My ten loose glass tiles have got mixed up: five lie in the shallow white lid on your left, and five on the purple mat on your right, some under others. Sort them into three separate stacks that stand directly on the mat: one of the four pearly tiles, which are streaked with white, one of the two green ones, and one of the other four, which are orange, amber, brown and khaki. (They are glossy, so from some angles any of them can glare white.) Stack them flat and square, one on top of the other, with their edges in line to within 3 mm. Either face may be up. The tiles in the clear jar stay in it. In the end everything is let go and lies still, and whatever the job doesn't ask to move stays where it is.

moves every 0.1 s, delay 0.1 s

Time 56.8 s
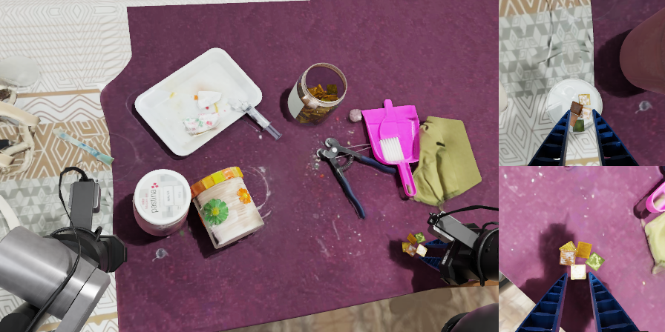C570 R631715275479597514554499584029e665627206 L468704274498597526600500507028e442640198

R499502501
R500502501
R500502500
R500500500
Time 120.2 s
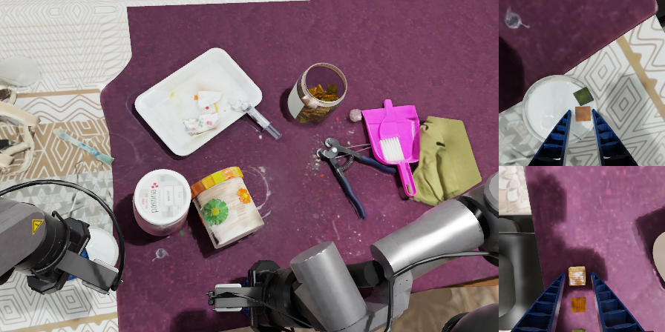C570 R536714252474597499496500600034e611627275 L461714267524597490461500408026e430597233

R500500499500500500488 L500500499500500500488
R500500499500500500488 L500500499500500500488
R500500499500500500488 L500500499500500500490
R500500499500500500493 L500500499500500500490
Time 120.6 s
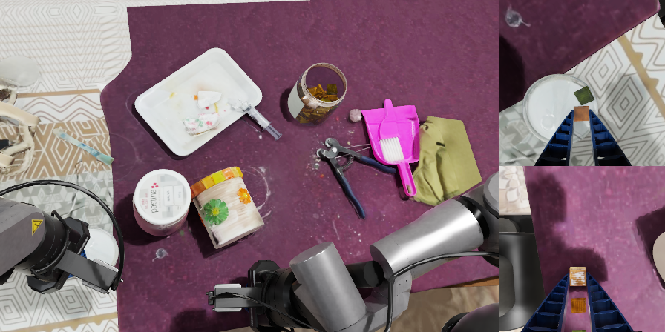C570 R536714252474597499496500600020e611627275 L461714267524597490462500408018e430597233

R500500499500500500494 L500500499499500500494
R500500499500500500495 L500500499499500500494
R500500499500500500495 L500500499500500500494
R499500499500500500515 L500500499500500500504
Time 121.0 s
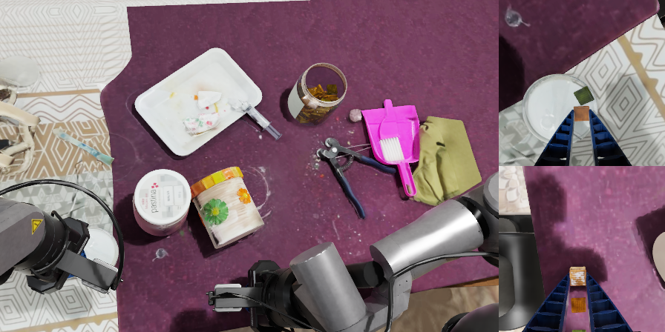C570 R536714252474597499496500600019e611627275 L461714267524597490462500408018e430597233

R499500499499500500515
R500500500500500500509
hold
hold
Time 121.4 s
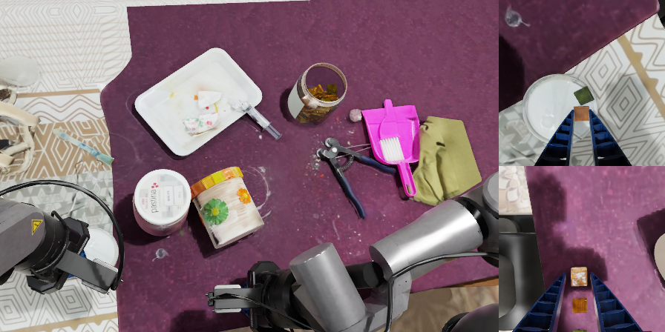C570 R536714252474597499496500600033e611628275 L461714267524597490462500408018e430597233

hold
R500493500 L500494499
R500485500 L500489499
R499473502500500501494 L501480502
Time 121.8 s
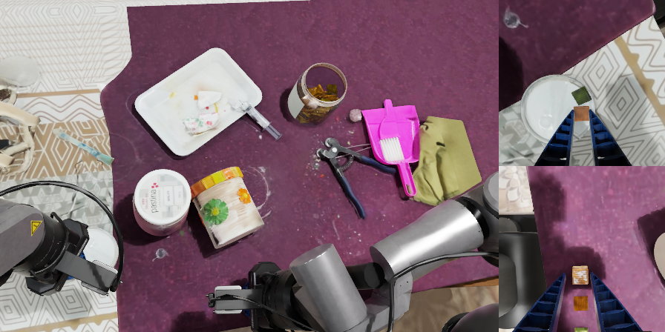C570 R536713251475597499496500600033e611627276 L460713266524597489462499408018e429596232

R499466502500500501494 L502474505
R498477503 L501482506
R498492503 L501493504
L501498503
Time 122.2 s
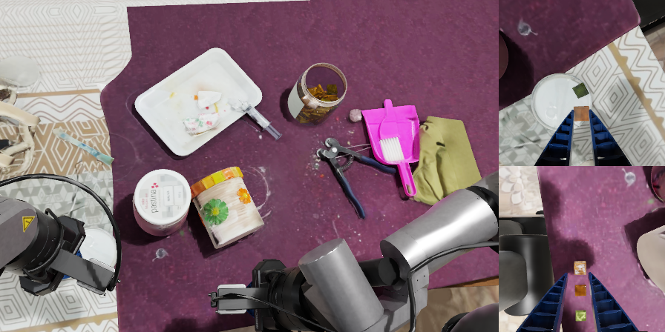C570 R536703252474596499495500600028e611622278 L460707266524597489462499408018e429592230

L501498503
L501499503
L500499503
L500498503
L501498503
L501499503
L501499503
L500498503
L500498503
L501499503
L501499503
L501499503
L501499503
L501498503
L501499503
L500499502
L500499502
L500499502
L500499502
L500499502
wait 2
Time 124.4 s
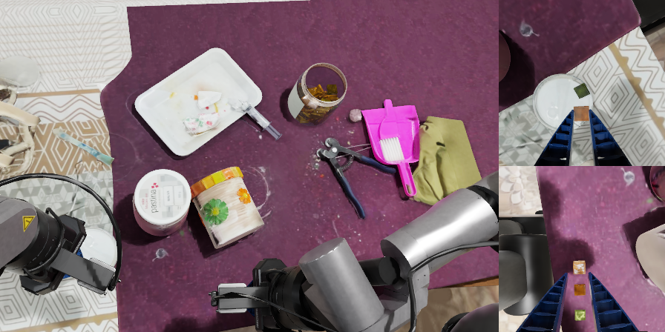C570 R536703252474596499496500600028e613621278 L461707266524597490462500408018e429592230

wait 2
R513498504 L511498495500497500500
R525496508 L522497490500493500500
R543496512500502499500 L537496484500491500500
R554497514 L545496482500489500500
R560498516500502499500 L551496483500490499500
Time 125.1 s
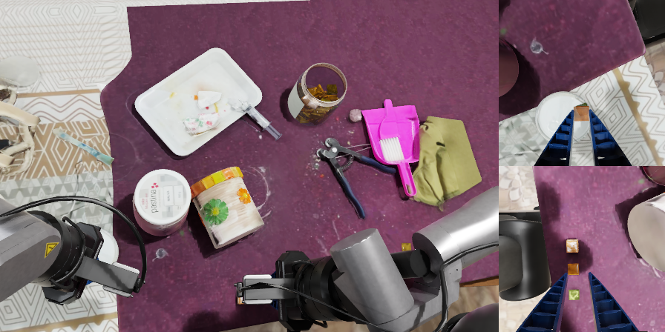C570 R551701257474596499496499600028e628615275 L473705262524597494477500403018e429592230

R560499516 L553498484500492499500
R559500515499503499500e559477467 L554499486500493499500
R560501515499503499500e554477462 L554500487499493499500
R559502515499503500500 L555500490500494499500
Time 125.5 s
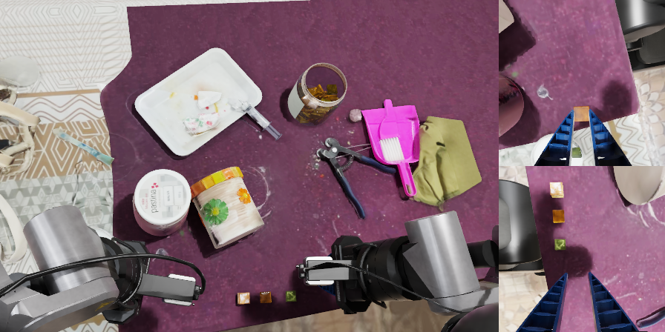C570 R574701263474597500497500600028e650605264 L494705256525597497491499400018e431599236

R559502516500503500500 L555500492501494499500e513542521
R561504517500504499500 L555501492500495499500e519548522
R562504517500504499500 L555503492499494498500
R561505517500504499500 L555504495500495498500
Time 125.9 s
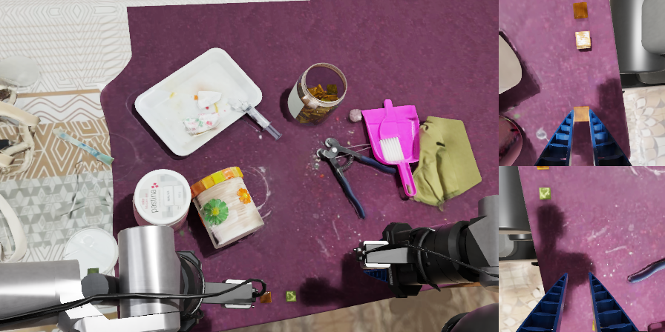C570 R595701269473596500498500600028e662595251 L512705254525597500500500400018e438613244

R561506517500504499500 L555504495500495499500
R553507515499503499500 L548504498500496499500
R546507512499503498500 L541504500500497499500
R532505508 L527504502
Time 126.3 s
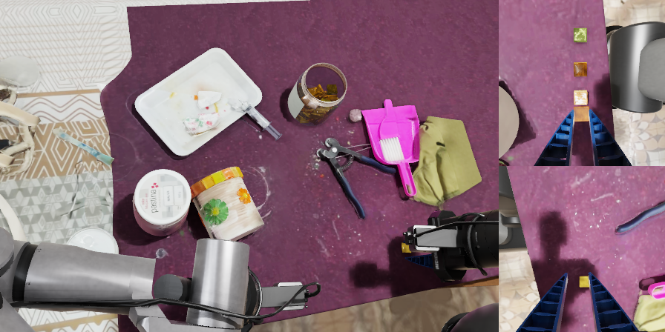C570 R616703275473596500501500600028e667589241 L533707253526597501507499400018e452628254

R524505505e504502492 L520503501
R512503502e503503494 L509502501e510499509
R505502498 L503501499e504496507
R501501497
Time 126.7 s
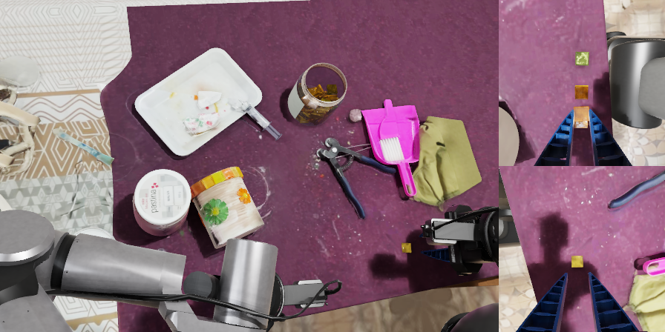C570 R624704277474597501502500600028e668589239 L540708253526597502508500400018e459632258

R500501498
hold
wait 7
R497507500 L507502501
R495514500500501501500 L514505502
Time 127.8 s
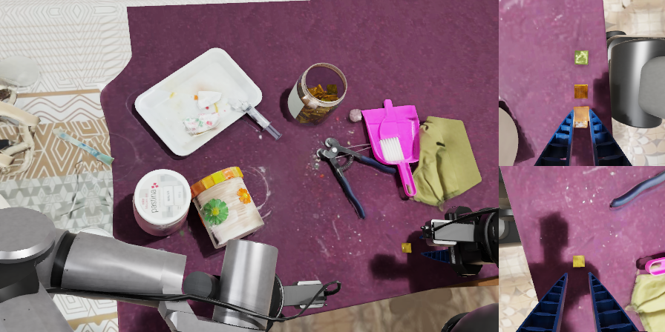C570 R624705277475597501503500600028e668590239 L540708253526597502509499400018e460632259

R494519500 L515507502500502500500
R496521500 L512508501e515498511
R497516500 L507507500e510494510
R500511499 L502505500
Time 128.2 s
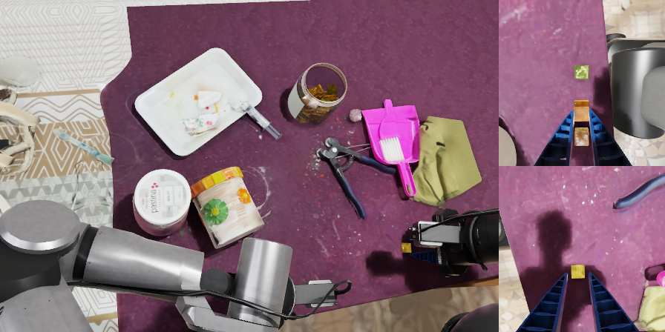C570 R621712277473596501503500600028e667594242 L545711253526597501507500400018e464632261

R501507500 L500504500
R501505500 L501502500
R501503501500501499494
R501501500500501499494 Le502496504
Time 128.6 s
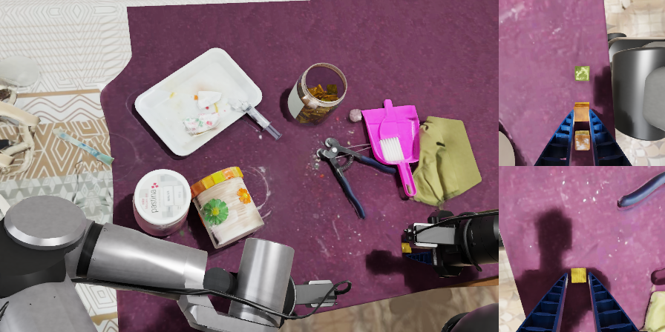C570 R622715277474597501504500600025e667596243 L545712253526597501507500400018e465632262

R501500500500500500488 Le502496504
R500500500500500500488
R501500501501500500490
R501500501501500500490
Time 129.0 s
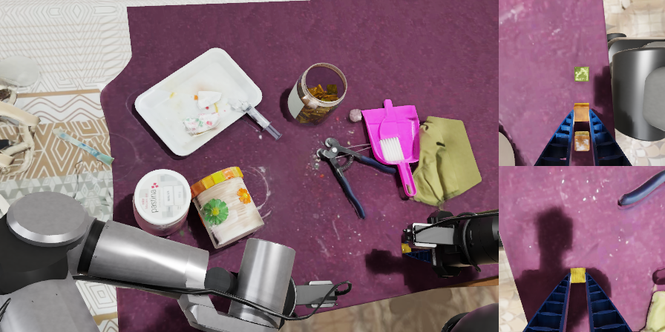C570 R621715277474597501504500600018e667596243 L545712253526597501507500400018e466631263

R501500500500500500494
R502500500500500500494
R502500500500500500494 L500500500500500500514
R502500501500501500504
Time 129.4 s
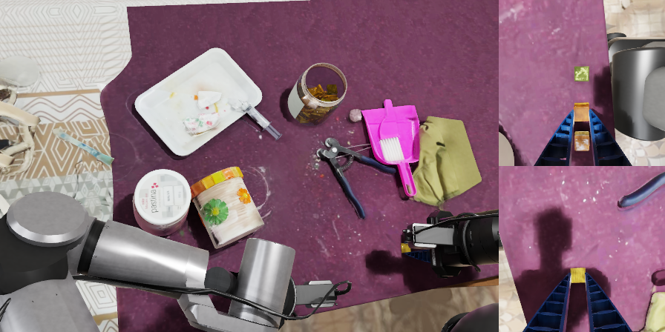C570 R621715277474596501503500600018e667596243 L545712253526597501507500400020e466631263

R502500501 L500500500500500500496
R502500501 L500500500500500500490
L500500500500500500494
hold
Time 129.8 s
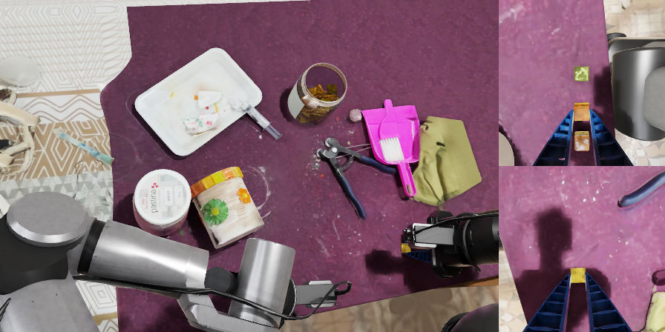C570 R621715277474596501504500600018e667596243 L545712253526597501507500400020e466631263

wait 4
R500499500 L500500500500500500507
L500499500500500500507
R500494500 L500494500500500500505
R499490500 L500490500
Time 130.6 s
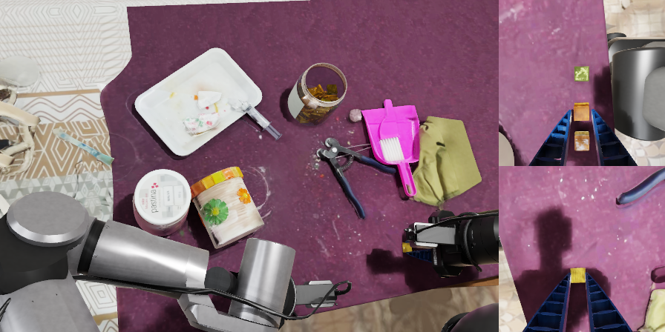C570 R622714277474597501505500600019e667595243 L545712253526597501507499400026e466630263

R499481501 L500481501e501484510
R498475501 L500475501e501479512
R499483503 L500484502
R499494503 L500495502
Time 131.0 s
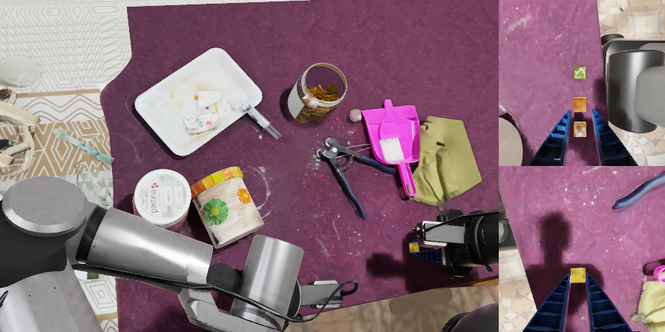C570 R622707277474597501505500600019e668591240 L545704253526597501507499400027e466625266

hold
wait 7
R487498496500499500500 L487497502500496500500
R476496491 L474495503500492500500
R459495485500497501500 L457495503500485500500
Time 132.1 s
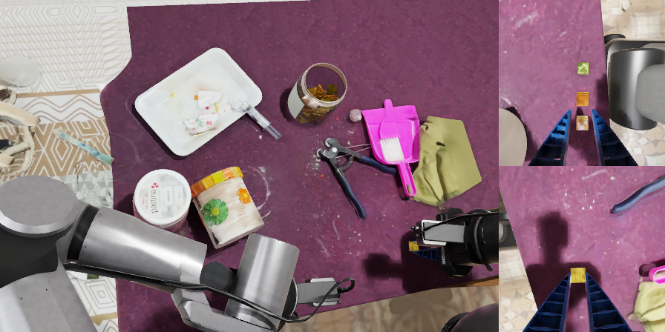C570 R618706276474597501505500600019e667592242 L540703254525597503512500401027e459622263

R450495482500496500500 L447495503500480500500
R444495480500496501500 L441497504500477500500
R443496481500496501500 L442498504500476500500
R444498480500496501500 L443500503499474500500
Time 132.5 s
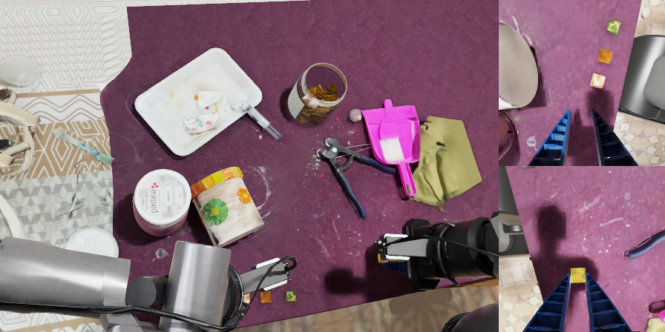C570 R598704269475597501502500600019e663598249 L517702257524596512542501409027e441613249

R443499480500496501500e479536525 L444500503499473500500
R445501479499496501500e474541524 L447501503499473501500
R443502478499497502500 L450502503499474501500
R444503479500497501500 L455503503500474500500e488478466
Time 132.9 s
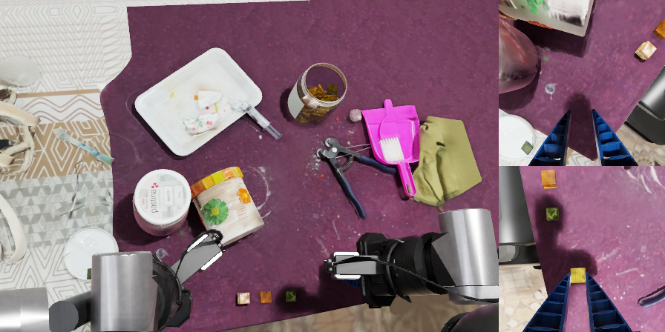C570 R576705262475597500498500600019e652612259 L496701259518597519573499432027e430601233

R444503478500496501500 L455503503500473500500e492481469
R451504482500496501500 L459504501499473500500
R459505485500497501500 L461504502500473501500
R472505490 L466504502500473501500
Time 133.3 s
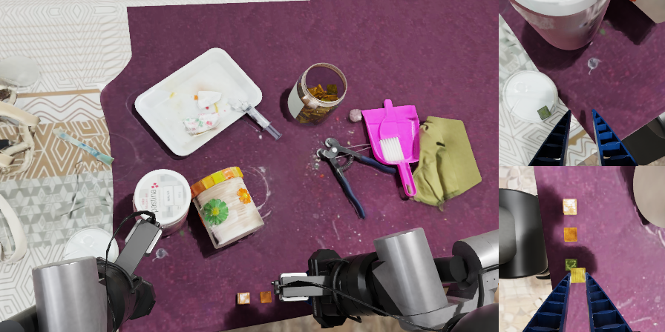C570 R558706256474597499494499600019e638624267 L481702261511597524592499461027e427595223

R480504492 L468505501500474500500
R491502497 L474504502500478500500
R497501498 L476505499499477500500e498527462
L482504498499482500500e500525469
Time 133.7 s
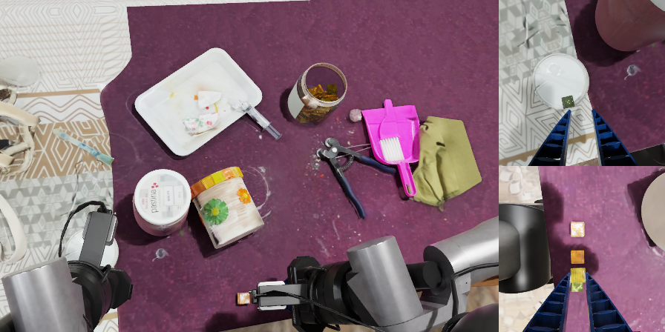C570 R551707253474597499493500600019e631628269 L469704263501596526600500497027e426597214

L489503497499487500500
Re498494504 L495502499500494500500
Re498494504 L499502500
hold
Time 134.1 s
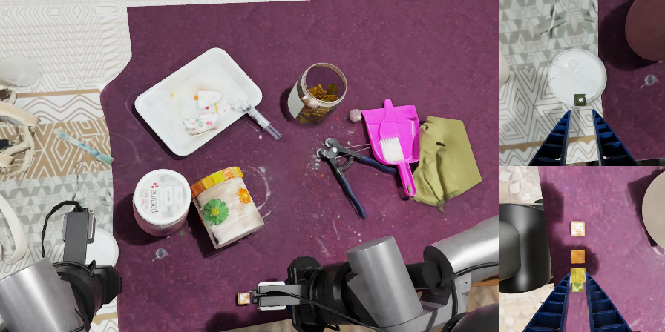C570 R552707253474597499493499600019e630627270 L467704262498596526600500507027e426603208

hold
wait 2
R494503499 L499507502
R488505498499501500500 L498514504499499499500
R486506498 L498518505
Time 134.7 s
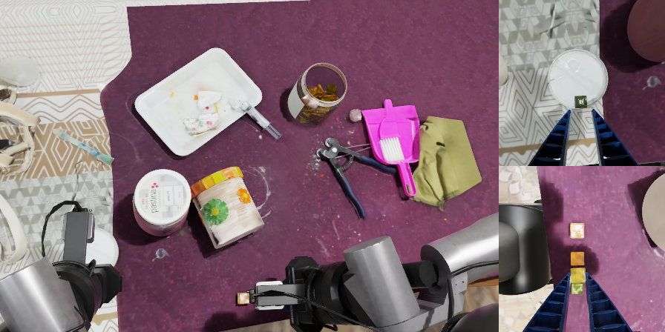C570 R550708253474597499494500600019e629627270 L466706263498597526600500508027e426605207

R488507498500501500500 L499519505500499500500e508536485
R494506499 L501515503e510535481
R499505498e496498503 L501511500
R500504499e497495504 L499507500
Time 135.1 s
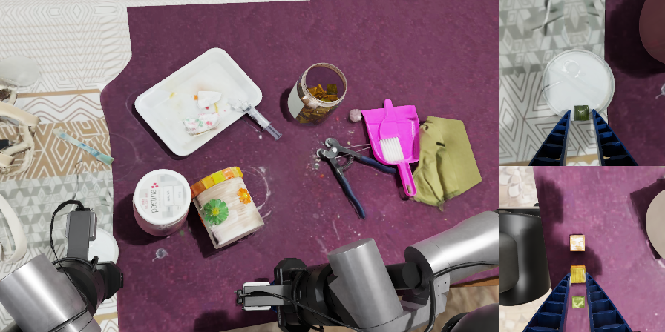C570 R546711252474597498495501600019e625630271 L466713264498597526600500509027e429617202

R500502501 L500505500e507515489
R499501501500500500514 L501503499500500499494e506513489
L500501500500498499494
R499500500500500500496 L499500499500499500488
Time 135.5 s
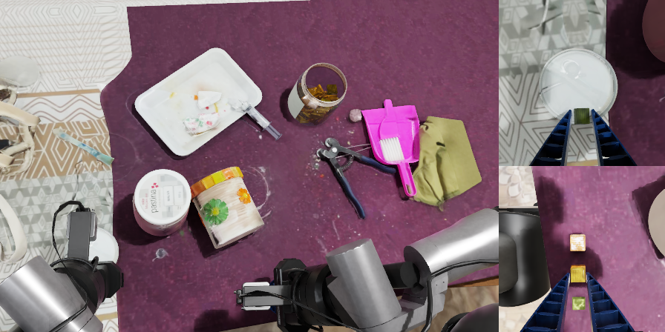C570 R546711253474597498495500600031e624629272 L466714264498597526600499509022e431620200

R499500500500500500489 L499500499500500500488
R500500500500500500494 L499500499500500500490
L500501499499500500490
L500501499499500500494
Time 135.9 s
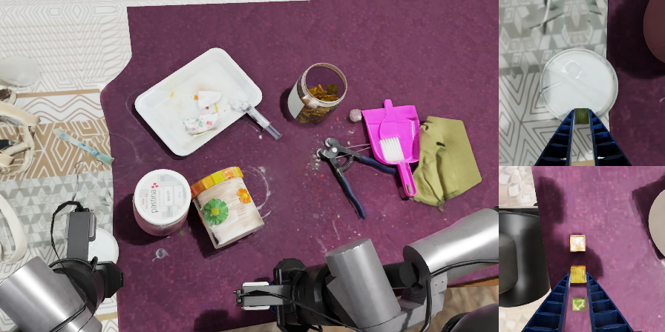C570 R546711253474597498495500600020e624629272 L466714264498597526600499509018e431620199

L500500499500500500494
L500500499500500500494
L500500499500500500504
R500499500500500500507
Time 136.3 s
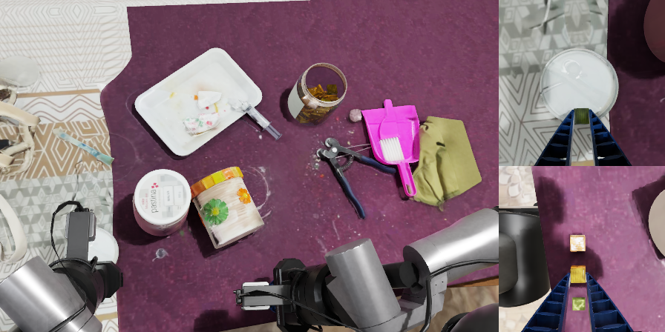C570 R546711253474597498495500600020e624629272 L466714264498597526600500509018e431620199

R500498500500500500507 L500499499
R500493500 L500494499
R500489501 L500490500e504506492
R499482501 L501482500e503504490
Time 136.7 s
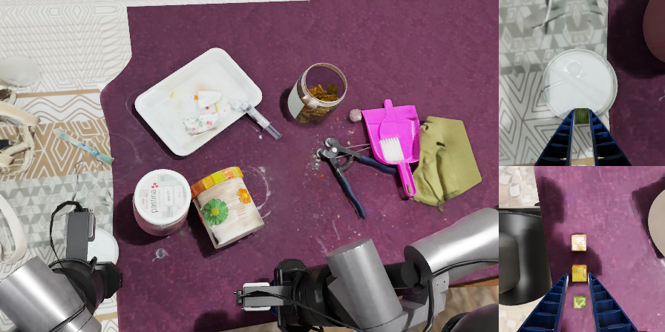C570 R546709252474597498495501600026e624627272 L465712264497597526600500508018e430620199

R500476501 L502476500
R499484502e499486508 L501484501
R499495503e499491505 L500495501
hold
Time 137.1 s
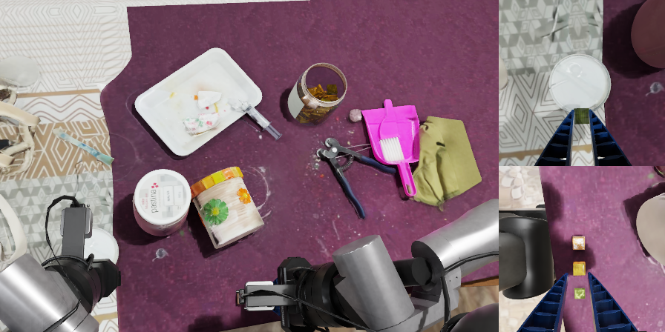C570 R546703252474597498495501600026e624624274 L466707264498597526600500509018e430619197

hold
hold
R512498502 L507497499500506500500
R524495505 L512495498500512500500
R540493507 L520493498500519500500
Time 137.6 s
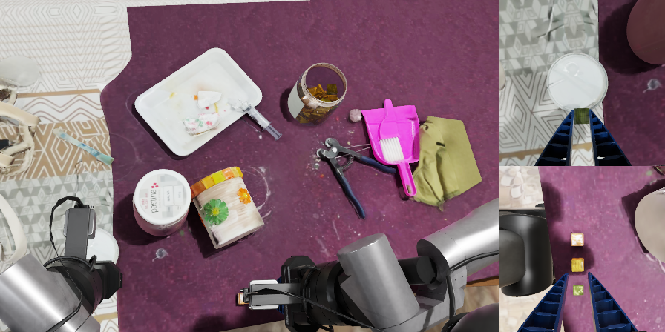C570 R549702253474597498495500600026e628621274 L467706264499597526600500504018e430618198

R549491509 L526491498500524500500
R554492510 L531491498500525500500
R553492510 L532491498500525500500
R554493510 L536492497500526499500
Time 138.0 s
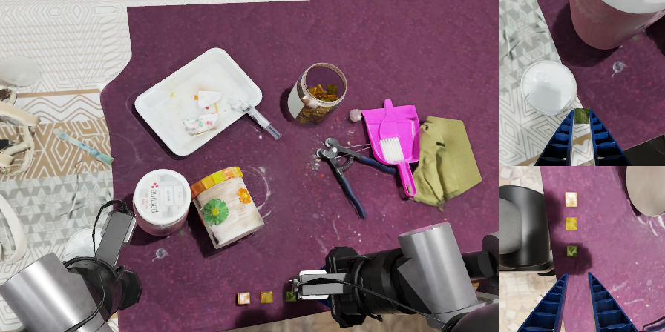C570 R568699257474597498494500600026e646610266 L478703262507597524596500471018e429617203

R555494510e545466457 L538493498500526500500
R555495510e539467454 L542495497500525500500
R554496510 L546495497501525499500
R555498512 L549496497501526499500
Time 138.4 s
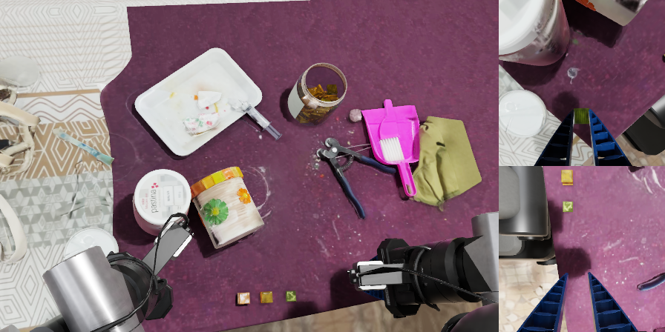C570 R592696261474596498493500600026e663595248 L496700260516597519576500434018e432625214

R556499512501503500500 L552497497500526499500e518525544
R549501510501503499500 L555499497500525499500e524525550
R543504508 L555502496501525500500
R529504505 L556504496501524500500
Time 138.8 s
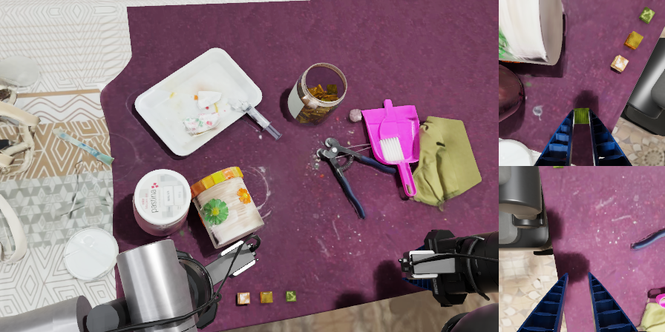C570 R610696264474596499495499600026e669586236 L514700258522597513551500414018e440634228

R522504503 L556506496500522499500e540514552
R510502501 L555509496500521500500
R504501500 L554511496501520500500
L547511496501516500500
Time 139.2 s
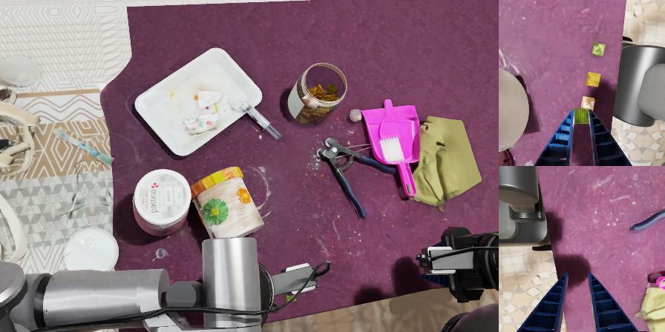C570 R617697266474597500496499600026e669584233 L540704255526597504519500402018e458642247

L539512497500512500500e536498530
L527510498500508500500e525491527
L517507500501506501500
L508504500500503501500
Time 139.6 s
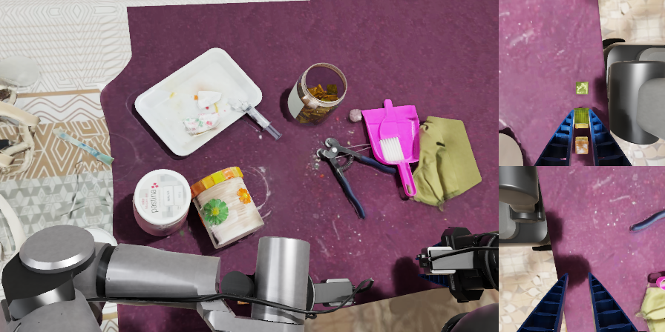C570 R617697266474597500496499600026e669584233 L551707254526597502507500400018e470643256

L503501500e504496505
Le500496504
hold
hold
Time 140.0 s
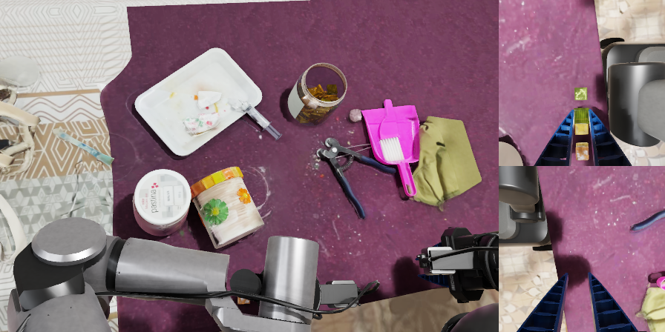C570 R617697266474597499496499600026e669584233 L553708253526597501505500400018e473642258

hold
L506504501
L513508501
L516510500e515494512
L513510501501501500500e513489515
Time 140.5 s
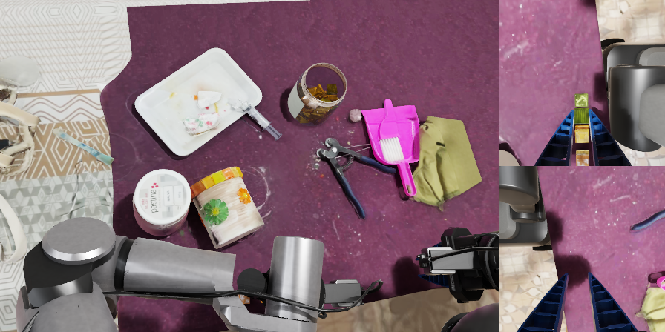C570 R617697266474597499496499600026e669584233 L557711253526597500506499400018e475642259

L506508502
L502505500
L501503500e502489509
L501503500e502486512
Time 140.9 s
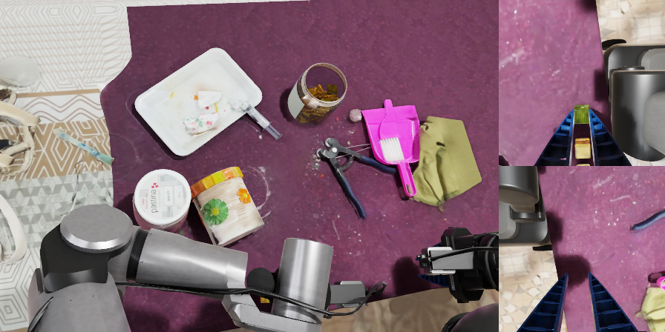C570 R617697266474597499496499600026e669584233 L559713254526597501505500400018e478640262

L498502502
L499501501
hold
hold
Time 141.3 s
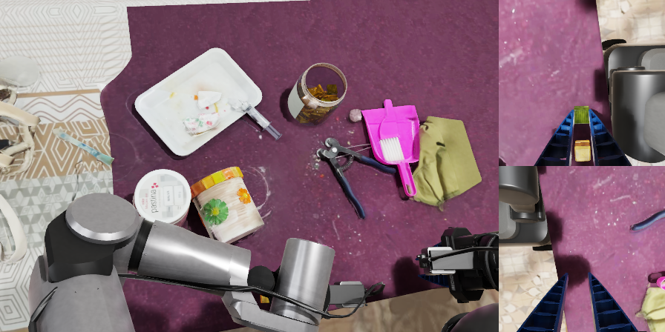C570 R617697266474597499496499600026e669584233 L558714254525597501504500400018e479637264

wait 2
L500499500500500500514
hold
L500500500500500500496
L500500500500500500490
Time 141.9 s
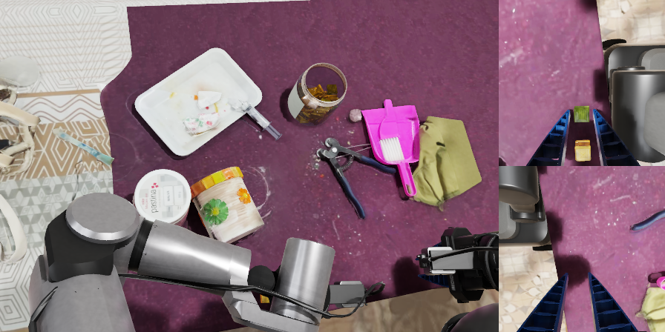C570 R617697266474597499496499600026e669584233 L558714254525597501504500400028e479637264

L500500500500500500494
hold
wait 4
L500499500500500500507
L500498500500500500507
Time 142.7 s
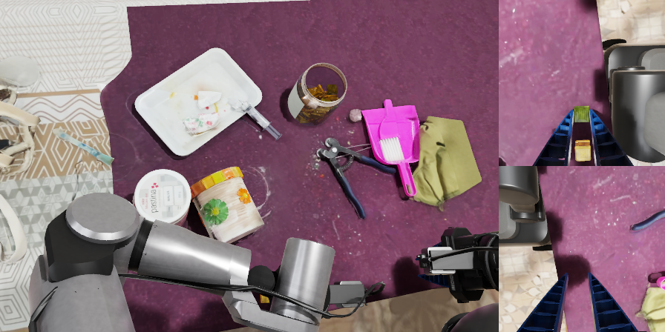C570 R617697266474597499496499600026e669584233 L558714254525597501504500400022e479636265

L500493500
L501489500e502484511
L501482501e502478515
L499476501
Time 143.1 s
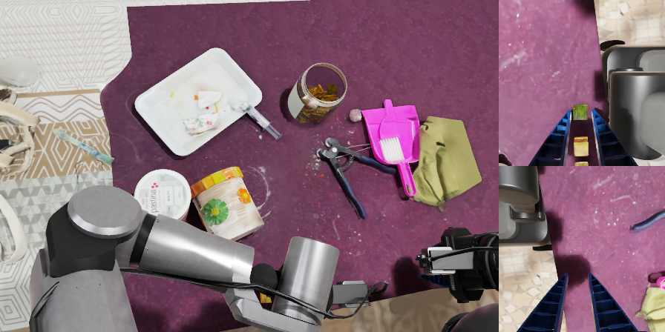C570 R617697266474597499496499600026e669584233 L559709254525597501505500400026e480633267

L499484501
L501494502
hold
hold
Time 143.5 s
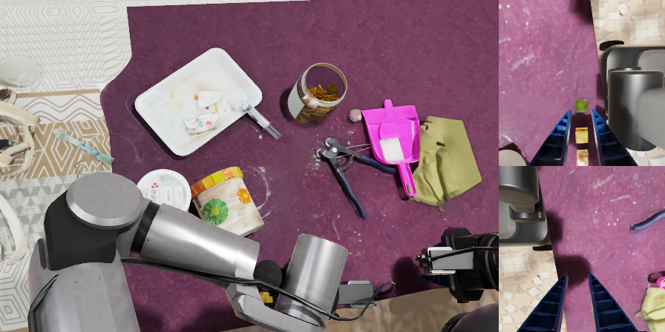C570 R617697266474597499496499600026e669584233 L559706254525597501504500400026e480629269

hold
L495492500
L490485500
L485476500
L481470500e482465510
L481472500e482461509
